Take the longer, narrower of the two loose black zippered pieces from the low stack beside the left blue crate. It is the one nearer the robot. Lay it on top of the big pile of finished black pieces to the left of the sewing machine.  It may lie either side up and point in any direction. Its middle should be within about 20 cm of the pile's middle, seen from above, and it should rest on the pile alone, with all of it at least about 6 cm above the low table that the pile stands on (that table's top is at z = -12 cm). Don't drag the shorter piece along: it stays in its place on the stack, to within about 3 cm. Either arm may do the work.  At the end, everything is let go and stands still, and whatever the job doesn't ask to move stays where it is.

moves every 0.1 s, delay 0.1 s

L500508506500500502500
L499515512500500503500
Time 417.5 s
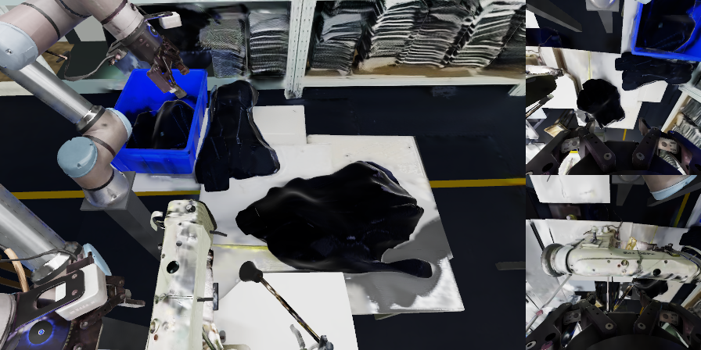C556 R453621255550586502495501600088 L447624399548588503495499600087

L498528522500500506500
L498539531499500508500
L497552541499500512500
L496563550499500514500
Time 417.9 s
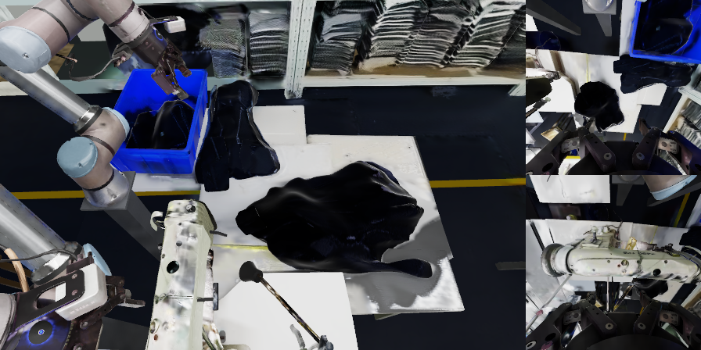C556 R453621255550586502495501600088 L447629403544590503495499600087

L495574558499499516490
L495581564499499518490
L494586569498499519485
L494589571498499520485
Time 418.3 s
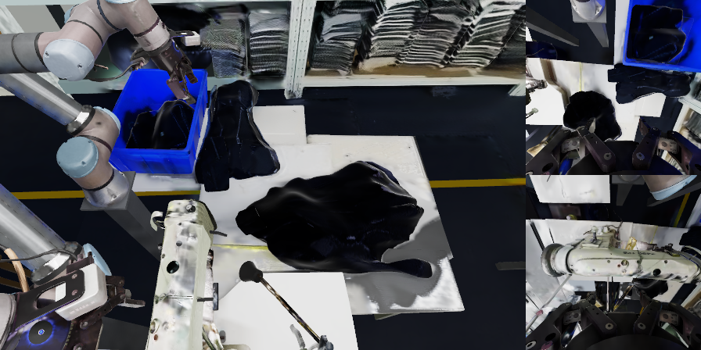C556 R453621255550586502495501600088 L446646416532595503494499600083

L493591572498500520488
L493592573498500520489
L492592573498500520488
L492592573498500520489
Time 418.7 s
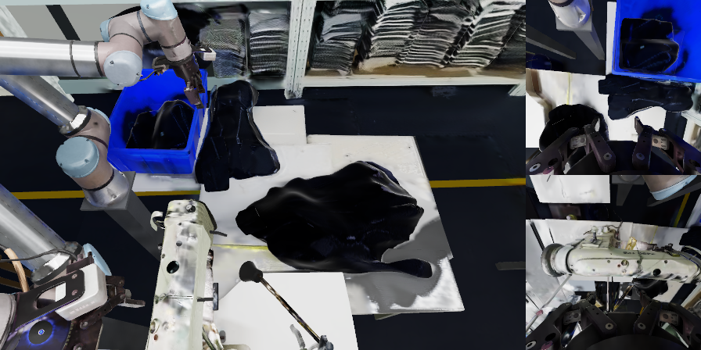C556 R453621255550586502495501600088 L445668433516599502494499600069

L492592573498499520489
L493592573499499520489
L494593571499499520488
L494595570499500521489
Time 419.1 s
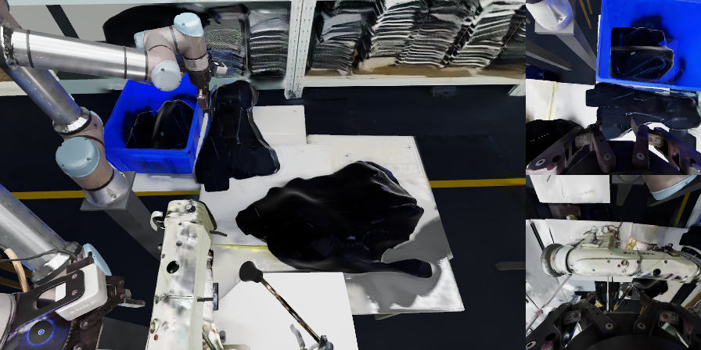C556 R453621255550586502495501600088 L443690450499600500494500600058

L494597565499500521488
L494600561499500521488
L494602554499500520494
L495604547499500520494
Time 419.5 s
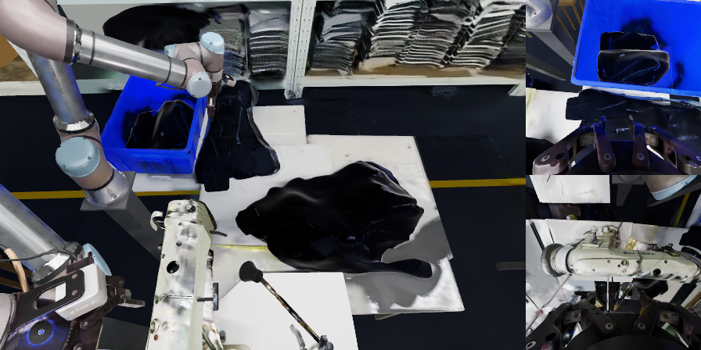C556 R453621255550586502495501600088 L442713466481598499494500600047

L496598537499500516500
L496593529499500512500
L497580520499500507500
L498570514500500504500
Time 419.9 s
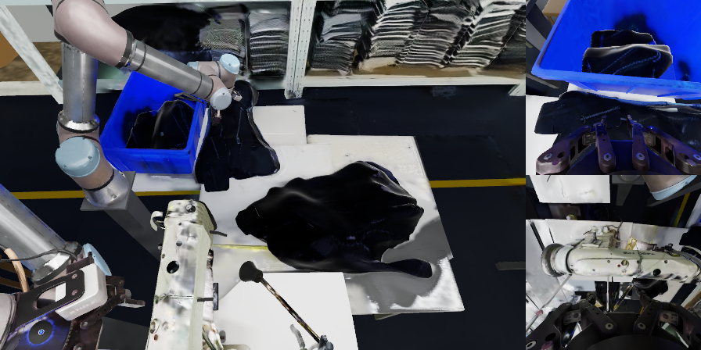C556 R453621255550586502495501600088 L441739476467594498494500600044

L499554509
L500541505
L500527503
L500516502
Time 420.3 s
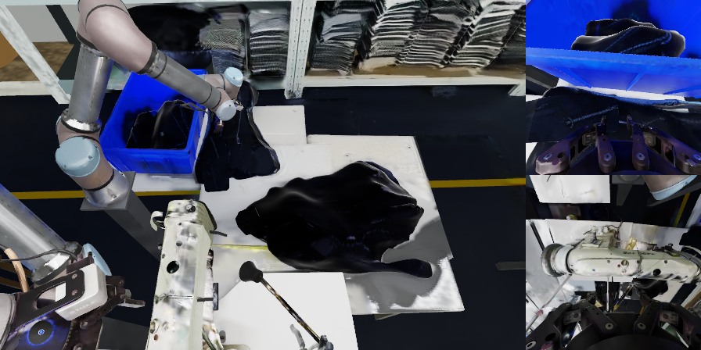C556 R453621255550586502495501600088 L441750478465594498494500600044

L500509502
L500504501
L500502501
hold
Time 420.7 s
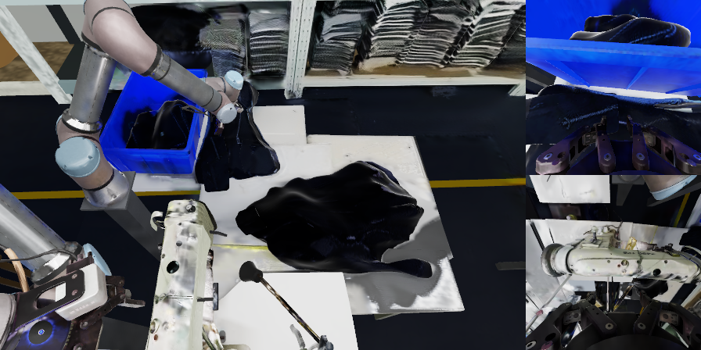C556 R453621255550586502495501600088 L441753478465594498494500600044

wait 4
L498505502500498500500
L496512503
L495520504499496500500
L495527504499495500500
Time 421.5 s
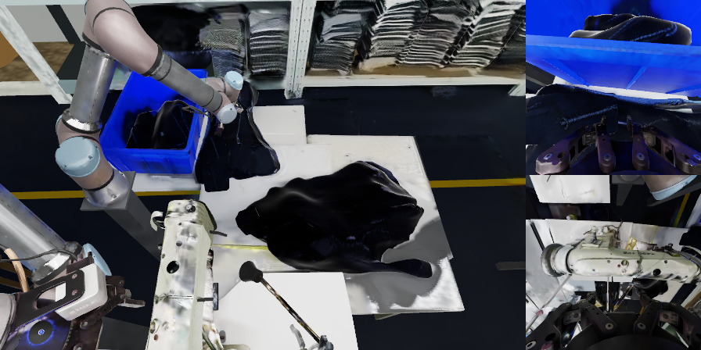C556 R453621255550586502495501600088 L440755479465594498493500600044

L496528502499496500500
L497528501499497500500
L498522500
L499516500
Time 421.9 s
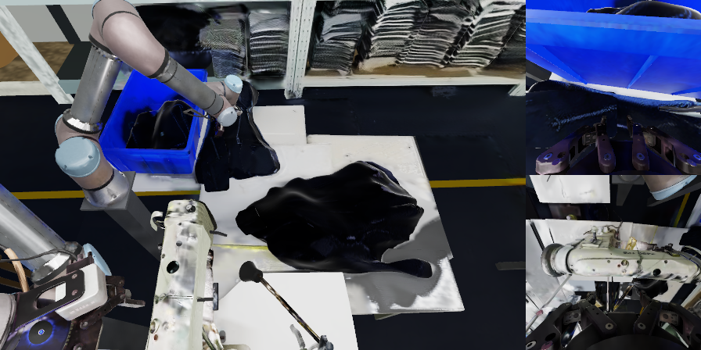C556 R453621255550586502495501600088 L439761480465594496490500599044

L500511500500499500485
L500507500500499500485
L500505499500500500474
L500503499500500500474
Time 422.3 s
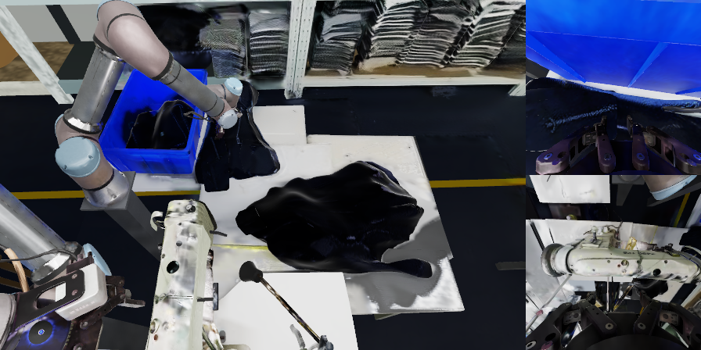C556 R453621255550586502495501600088 L439764480465594496489500599037

L500501499500500500470
L500500499500500500472
L500500499500500500481
L500500499500500500483
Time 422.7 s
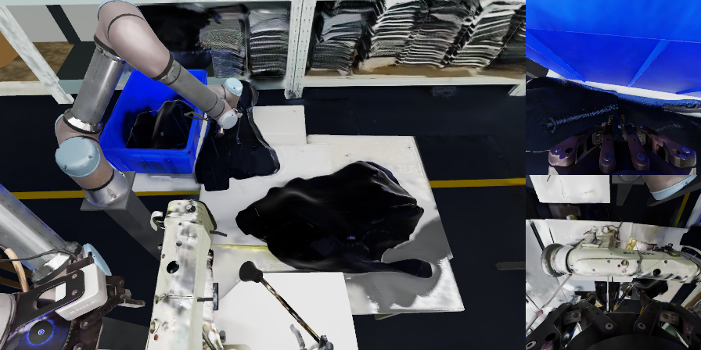C556 R453621255550586502495501600088 L439764480465594496489500599013

L500500499500500500491
L500500500500500500491
L500500500500500500491
hold
L500492500
L500485500
L500471499
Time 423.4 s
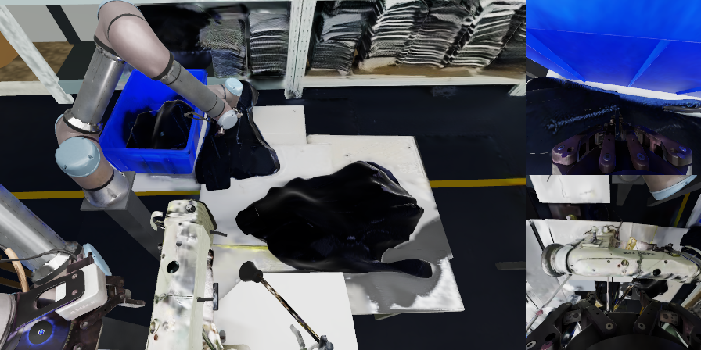C556 R453621255550586502495501600088 L439764480465594496489500599009

L500459500
L501443498502501500491
L502430497
L503415494504501500491
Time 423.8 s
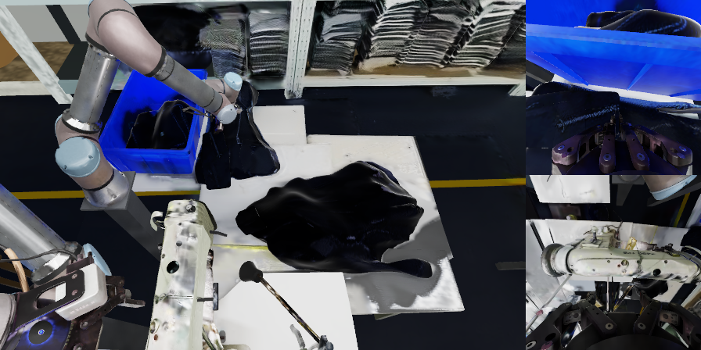C556 R453621255550586502495501600088 L439753480465594496489500599009

L504403490505502500491
L506395485506502500491
L508391480506502500491
L510390475506502500491
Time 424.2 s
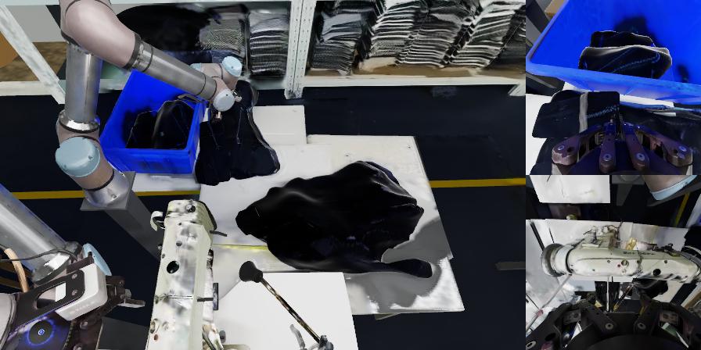C556 R453621255550586502495501600088 L440731477465594501490496599009

L512390471506502500491
L513394467506502500491
L514398465506502500491
L513409467505502500491
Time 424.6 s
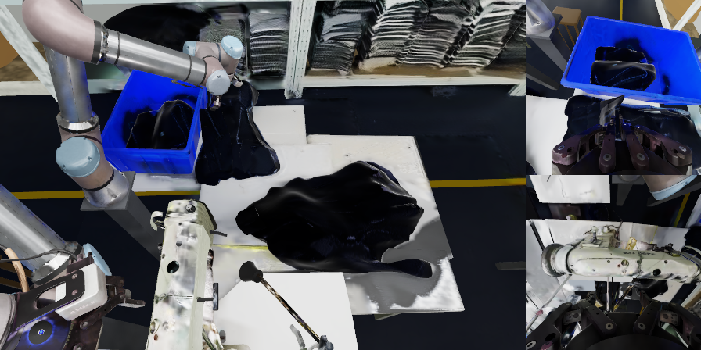C556 R453621255550586502495501600088 L443705470465593506492491599009

L513418469505502500491
L511432474504502500491
L509444478503502500491
L506461484
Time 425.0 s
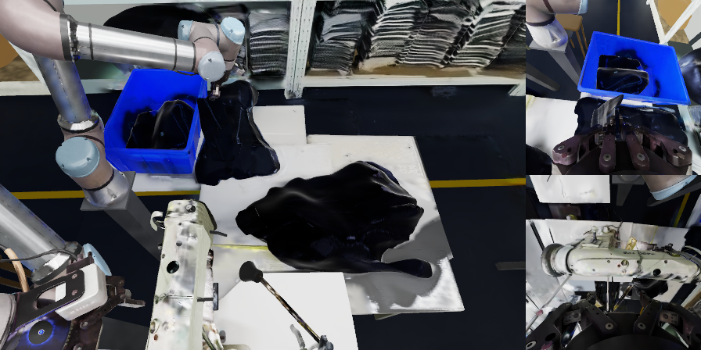C556 R453621255550586502495501600088 L446687463465593510494487599009

L504475490
L502485494
L501492497
L501495499
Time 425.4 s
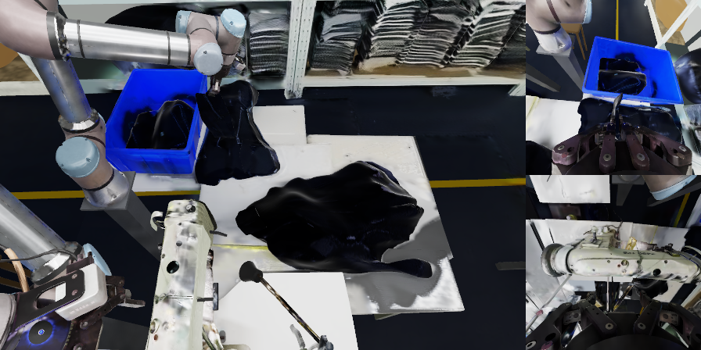C556 R453621255550586502495501600088 L447681461464593511495486599009

L501497500
L501498500
hold
hold
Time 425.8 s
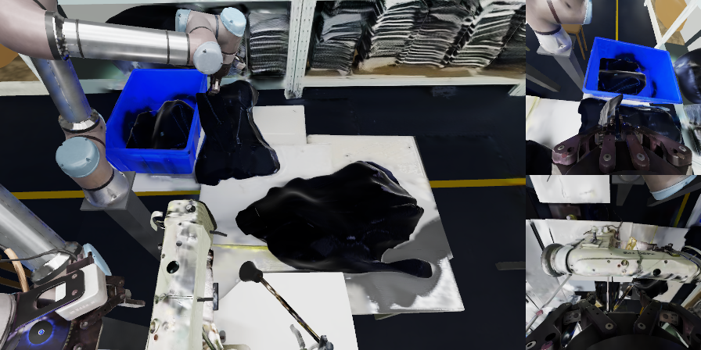C556 R453621255550586502495501600088 L447680460465593511495486599009

hold
hold
hold
hold
